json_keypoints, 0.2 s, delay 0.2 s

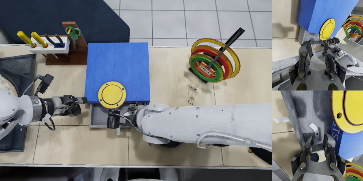R 339 50 62, 25 30 -92, 97 -5 24, 33. L 355 239 171, 26 -58 -78, 42 -66 63, 35. Camera 240 37 753, 28 0 -96, 1 -100 0
{"right": {"points": [309.6, 13.4, 172.4, 313.8, 51.2, 55.6, 365.0, 48.6, 68.5]}, "left": {"points": [323.5, 307.8, 264.3, 366.0, 220.7, 188.4, 343.1, 256.5, 154.2]}}

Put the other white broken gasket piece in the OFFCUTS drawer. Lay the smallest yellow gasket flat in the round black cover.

{"right": {"points": [309.5, 10.9, 208.5, 311.0, 47.2, 91.1, 362.9, 45.4, 103.2]}, "left": {"points": [300.4, 303.5, 232.5, 355.8, 210.9, 174.3, 337.5, 237.5, 136.0]}}
